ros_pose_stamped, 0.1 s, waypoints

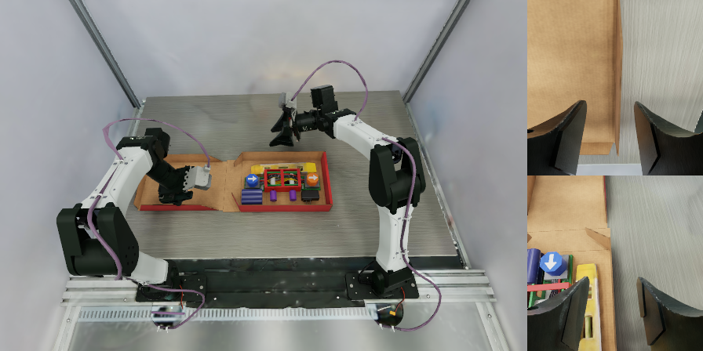R 450 -4 147, 6 95 -30, 100 -7 -1, 48. L 255 287 103, -1 -33 -94, -100 1 1, 50. Camera -112 24 853, 50 1 -87, -1 -100 -2
right_pose: {position: {x: 0.4496, y: -0.0037, z: 0.1469}, orientation: {x: -0.592, y: -0.549, z: -0.429, w: 0.404}}
right_gripper: {position: 0.0484}
left_pose: {position: {x: 0.2554, y: 0.2873, z: 0.1026}, orientation: {x: 0.694, y: -0.700, z: 0.116, w: 0.121}}
left_gripper: {position: 0.0498}

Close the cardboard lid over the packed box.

right_pose: {position: {x: 0.4488, y: -0.0047, z: 0.1483}, orientation: {x: -0.591, y: -0.549, z: -0.430, w: 0.405}}
right_gripper: {position: 0.0473}
left_pose: {position: {x: 0.2499, y: 0.2821, z: 0.0859}, orientation: {x: 0.694, y: -0.700, z: 0.112, w: 0.127}}
left_gripper: {position: 0.0456}
